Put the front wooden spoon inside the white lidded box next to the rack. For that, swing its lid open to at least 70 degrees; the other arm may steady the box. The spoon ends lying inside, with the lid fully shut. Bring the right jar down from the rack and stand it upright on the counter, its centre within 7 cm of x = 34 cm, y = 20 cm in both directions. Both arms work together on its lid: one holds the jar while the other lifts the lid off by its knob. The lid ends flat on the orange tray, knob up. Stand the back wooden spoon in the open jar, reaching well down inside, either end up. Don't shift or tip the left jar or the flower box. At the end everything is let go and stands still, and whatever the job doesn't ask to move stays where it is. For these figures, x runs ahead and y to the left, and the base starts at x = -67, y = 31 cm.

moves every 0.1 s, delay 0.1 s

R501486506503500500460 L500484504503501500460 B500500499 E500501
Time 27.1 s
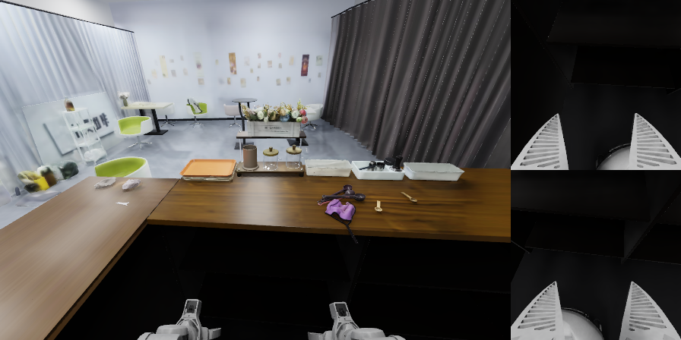C527 R560718347498588548600501503119e553609231 L447716351498587549600503499119e437609233 E500527

R502471513505500500460 L500468509505502499460
R503460517507500500460 L500456510507503498460
R504454519508501500460 L499450511508504498477
R504452520509501500460 L499448511508504499486
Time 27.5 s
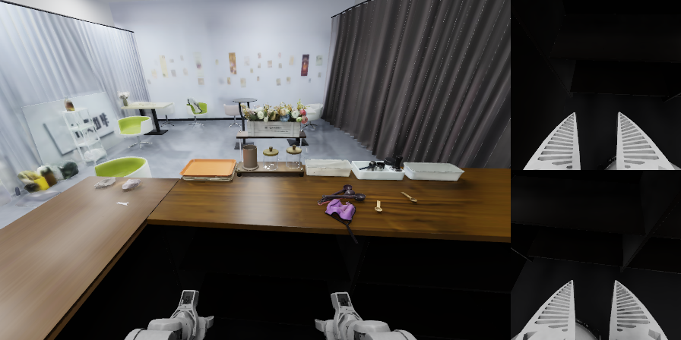C527 R560702355498583556600501503043e553609229 L447699357502582558600501495054e434608230 E500527

R504452520509501500484 L499448511508504499500
R504452520508501500500 L500448512508504498500
R504452520508501500500 L500448512509504498500
R504451521509500500500 L500447512509504499500
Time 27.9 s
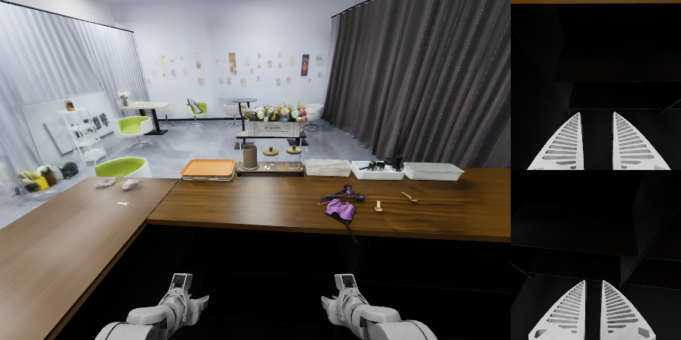C527 R562683364498575566600501502025e553609227 L447677363507574567600500490052e429607226 E500527

R505451521509500500500 L501447512508504499500
R504452520509501500500 L501447512508504498500
R502451521509501500500 L501447513509504498500
R503450523509501500500 L501447513509504498500
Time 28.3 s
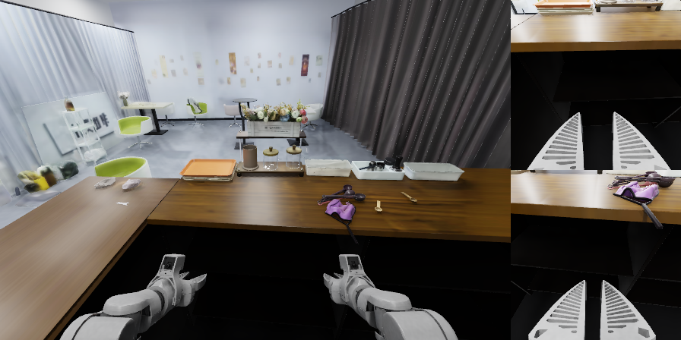C527 R563664372499566575600500502025e554609228 L446655368512565575599499485052e425605224 E500527

R504449524509500500500 L501447513508504499500
R505449524509501500500 L501446514509504499500
R503448523509500500500 L502444516509504498500
R503448523510500501500 L502444515509504498500
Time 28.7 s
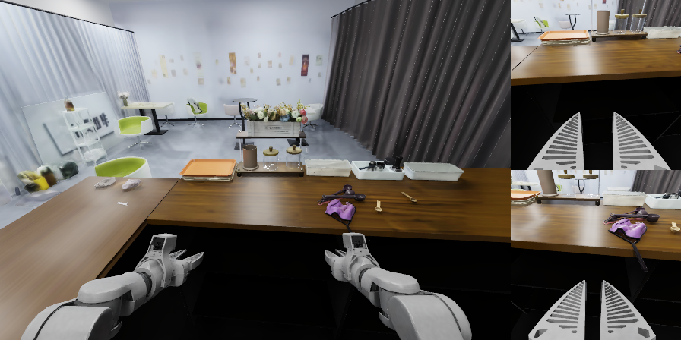C527 R564646380500558582600499501025e554609231 L446637373516556581598499481052e422604225 E500527

R504448524510500501500 L501444515509504499500
R502454521508501500500 L501451513508504499500
R501460518507500500500 L502458512507504499500
R500477510504500500500 L502476507504502499500
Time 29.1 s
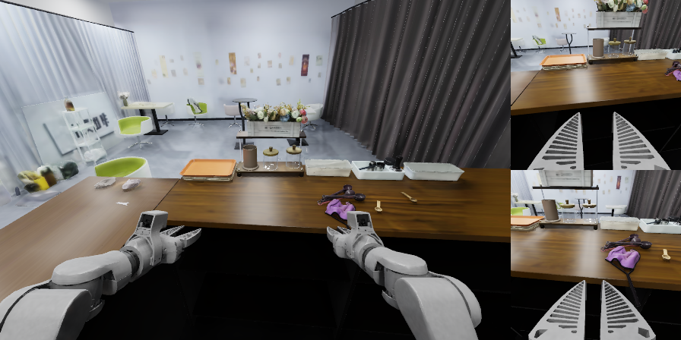C527 R566626389500547588600500500025e554610237 L446615379522545586597500475052e419604230 E500527

R501491504 L502491503
R500498501 L502499500
hold
hold
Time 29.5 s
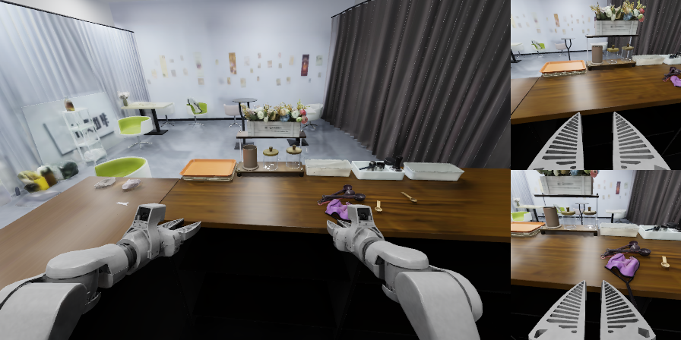C527 R566624390500546589600500500025e554610239 L446613380523544587597500475052e419604232 E500527

B505498500
B509496500
B514494500
B518492500
B520491500
B520490500
B521490500
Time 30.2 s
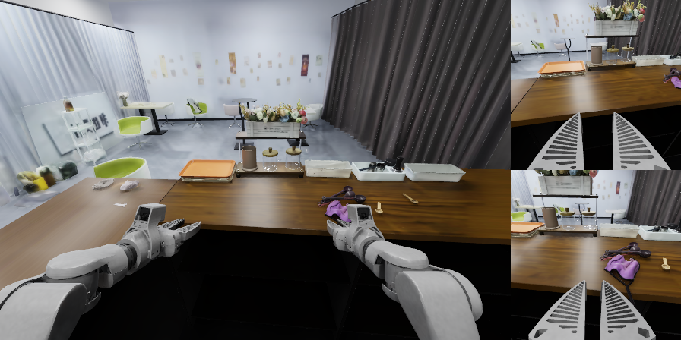C527 R567623388500546589600500500025e555609236 L448611378523544587597500474052e420602230 E500527

B521490500
B521490500
B521490500
B521490500
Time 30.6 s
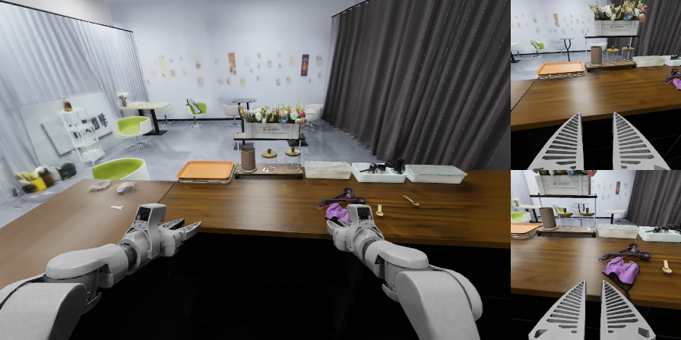C527 R565622391499546589600500501025e555608239 L446611380522544587597500475052e419602231 E500527

B520490500
B520490500
B520490500
B521490500
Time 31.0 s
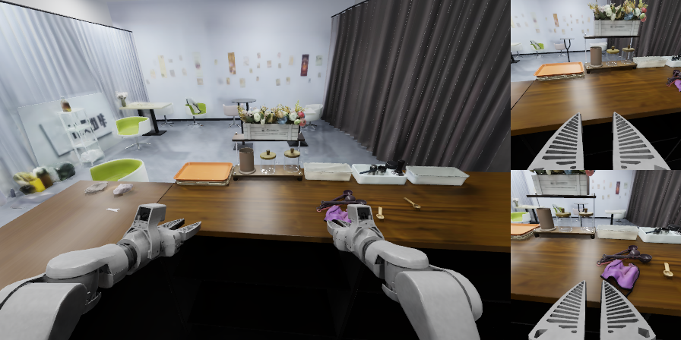C527 R566625389500546589600500501025e555611238 L447614378523544587597500475052e420605230 E500527

B521490500
B521490500
B521490500
B521490500
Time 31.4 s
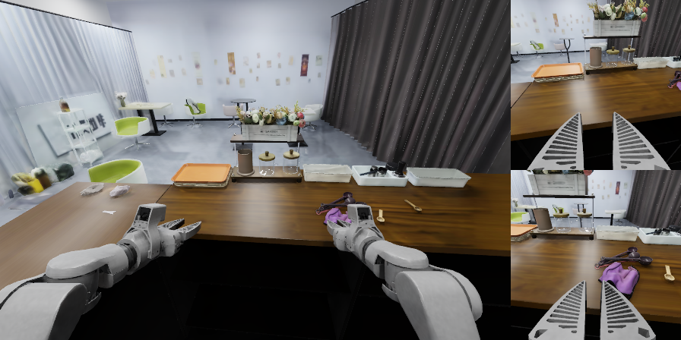C527 R565625389500546589600500500025e553611238 L446613379523544587597500475052e418604231 E500527

B521489500
B521489500
B521489500
B520490500
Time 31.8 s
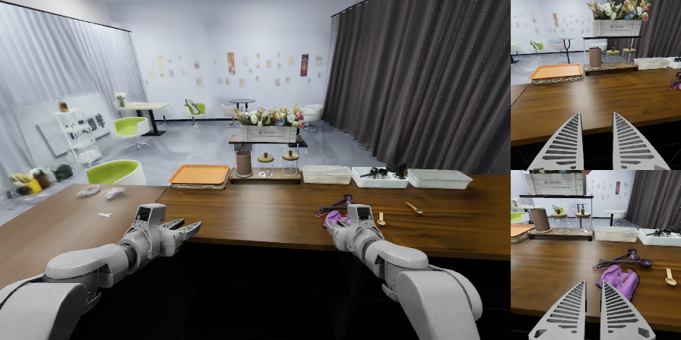C528 R563625388500546589600500501025e552612236 L444614378523544587597500475052e417605229 E500527

B520490500
B520490500
B520490500
B521490500
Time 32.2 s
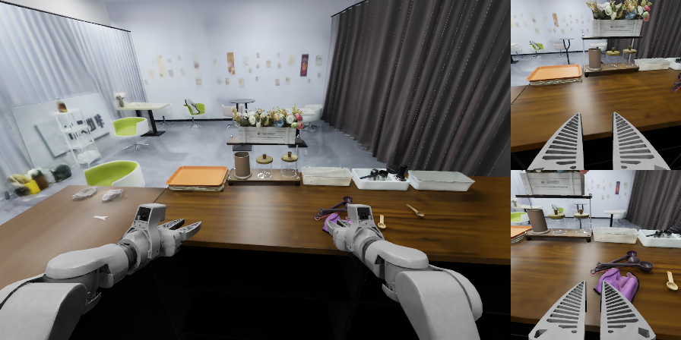C527 R566626389500546589600500500025e553612238 L446615380523544587597500474052e418606231 E500527

B521490500
B521490500
B521490500
B521490500
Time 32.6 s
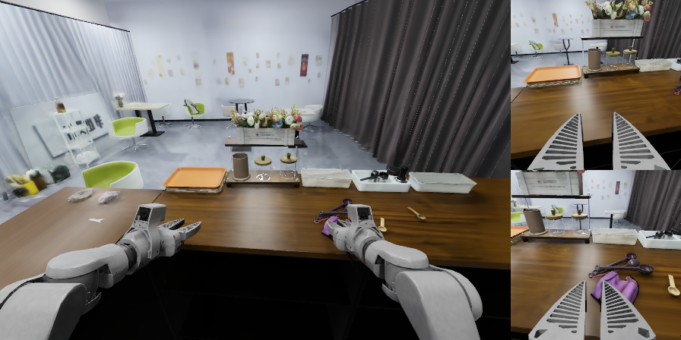C528 R566624394499546589600500502025e556610242 L447613382522544587597500476052e421604233 E500527

B521490500
B521490500
B521490500
B521490500
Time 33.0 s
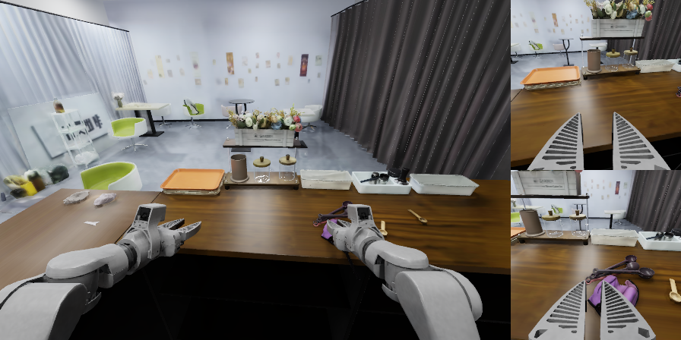C527 R566626387500546589600500500025e553612236 L446614378523544587597500474052e418605229 E500527

B520490500
B520490500
B520489500
B521489500
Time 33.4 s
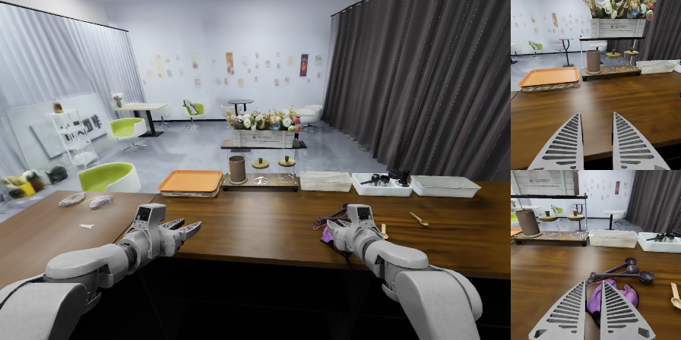C527 R564620389501546589600500499025e551606238 L445608380524544587597500474052e416599232 E500527

B521489500
B521490500
B521490500
B521490500
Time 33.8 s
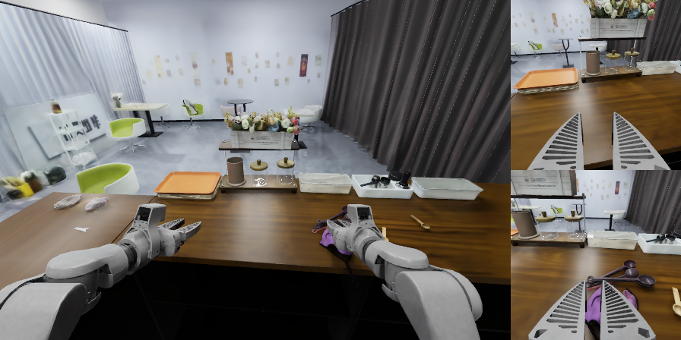C528 R565621389499546589600500501025e554607238 L446609378522544587597500475052e419600229 E500527

B521490500
B521490500
B521490500
B520490500
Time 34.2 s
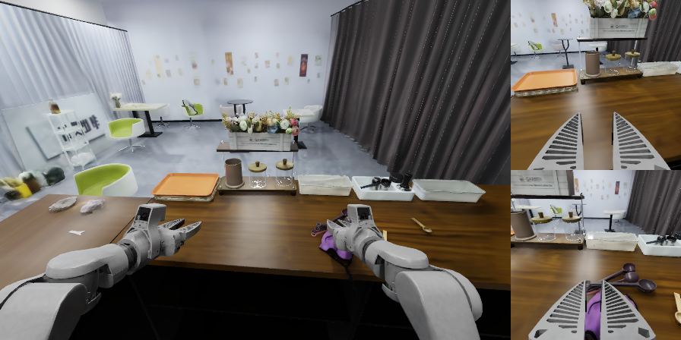C528 R564625388500546589600500500025e552611236 L444614378523544587597500475052e416604229 E500527

B520490500
B520490500
B521490500
B521490500
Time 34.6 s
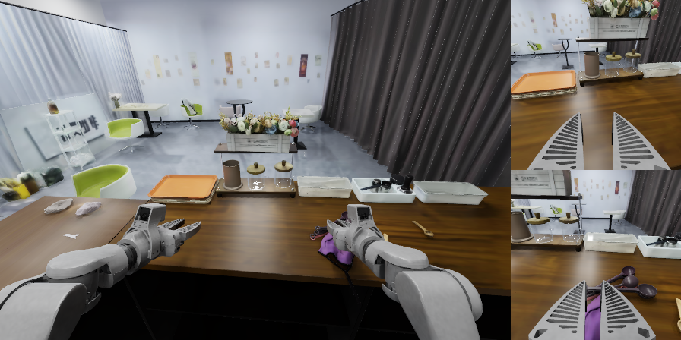C528 R567627387500546589600500500025e556613235 L448616377523544587597500475052e420607228 E500527

B521490500
B521490500
B521490500
B521490500
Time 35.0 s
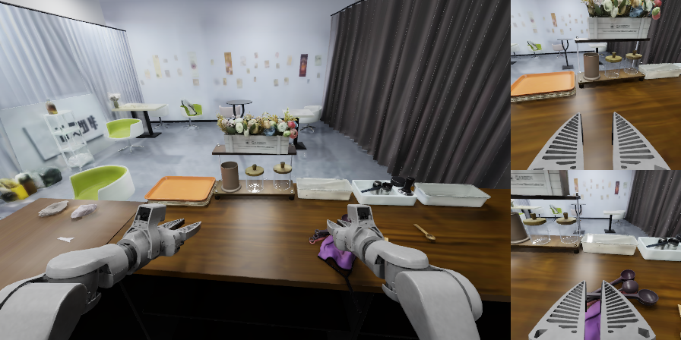C527 R566621392499546589600500501026e556608240 L447610380522544587597500476052e421601232 E500527

B521489500
B520489500
B520489500
B520490500
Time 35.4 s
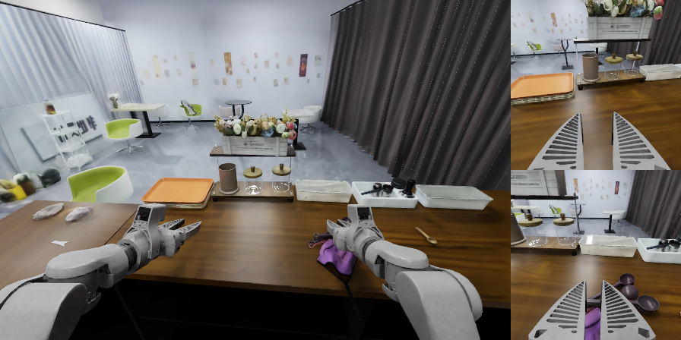C527 R565621390500546589600500500026e553608239 L446610381523544587597500474052e418601232 E500527

B521490500
B521490500
B521490500
B521490500
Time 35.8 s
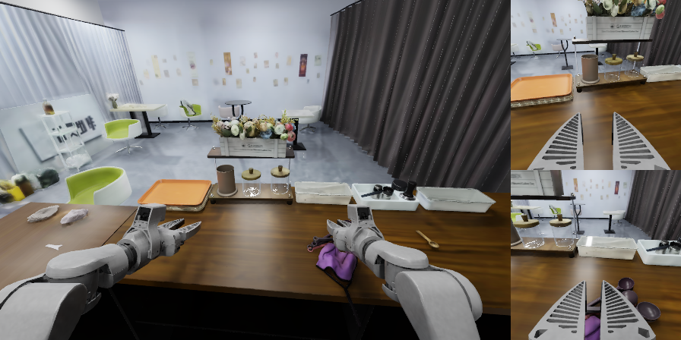C527 R565625387499546589600500501026e554611236 L445613376522544587597500475052e419604228 E500527

B521490500
B521490500
B521490500
B521490500
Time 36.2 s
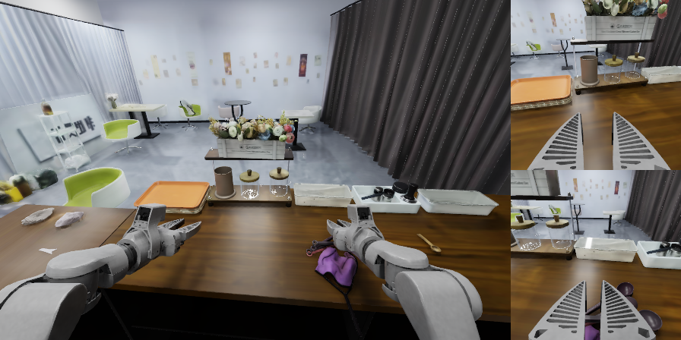C527 R566625389500546589600500500026e554611238 L447613379523544587597500475052e419604230 E500527

B520490500
B520490500
B520490500
B521490500
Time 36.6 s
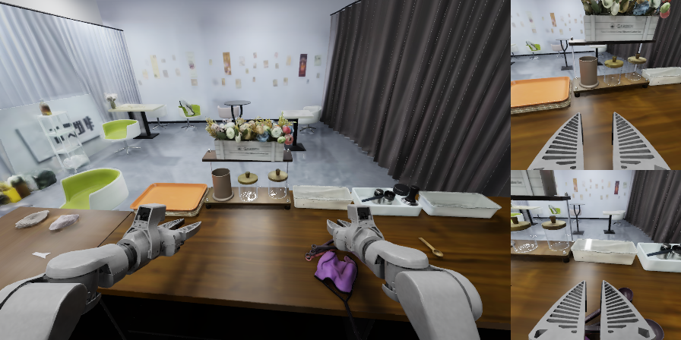C527 R566627388500546589600500500026e553613237 L446615378523544587597500475052e418606230 E500527

B521490500
B521490500
B521489500
B521489500
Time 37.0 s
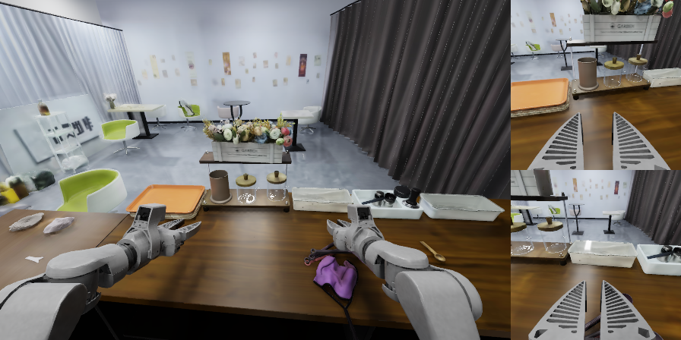C527 R565623390500546589600500500026e554609239 L446612380523544587597500475052e418603231 E500527

B521489500
B521490500
B521490500
B520490500
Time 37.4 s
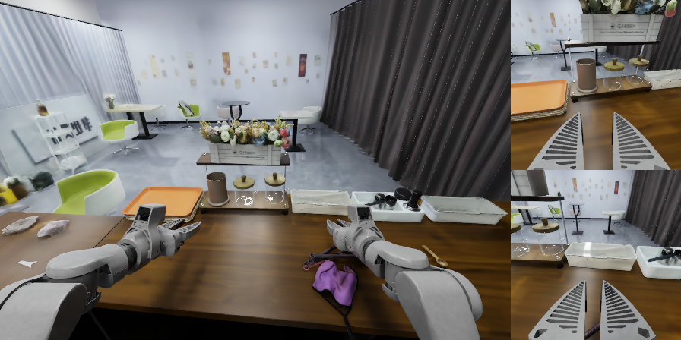C528 R564626389499546589600500501026e554613237 L445615377522544587597500476052e419606229 E500527

B520490500
B520490500
B521490500
B521490500
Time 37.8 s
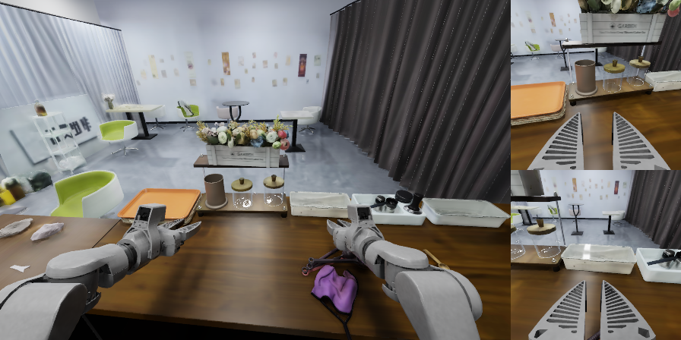C527 R564624389500546589600500500026e552610238 L445612379523544587597500475052e417603230 E500527

B521490500
B521490500
B521490500
B521490500
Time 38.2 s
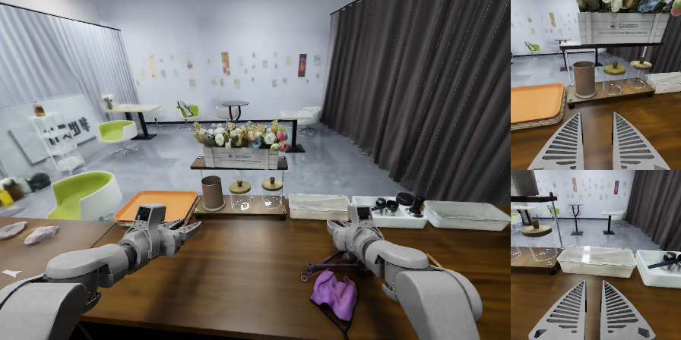C527 R566624391499546589600500501026e555610240 L447613381522544587597500475052e420604232 E500527

B521490500
B520490500
B520490500
B520490500
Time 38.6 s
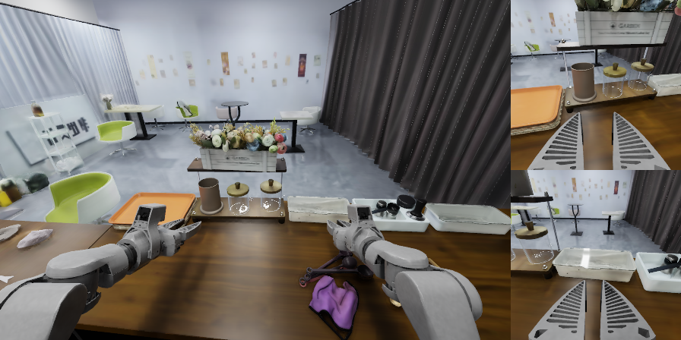C527 R566623390500546589600500500026e554609238 L447612380523544587597500475052e419603231 E500527

B516491500
B512493500
B507495500
B504497500
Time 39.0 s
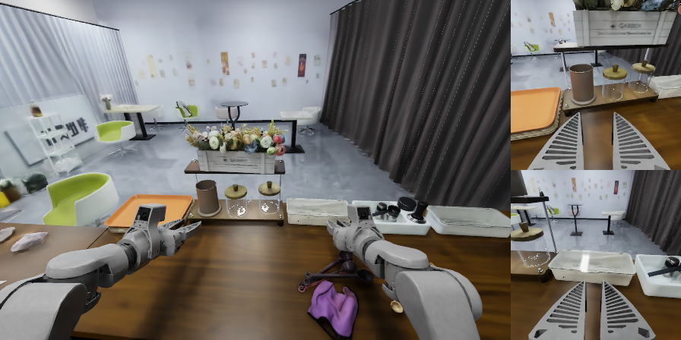C527 R563626389499546589600500501026e552612237 L444615378522544587597500475052e417606229 E500527

hold
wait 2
R498502503e501500501
R492506511e505501505
R485511522e510502511
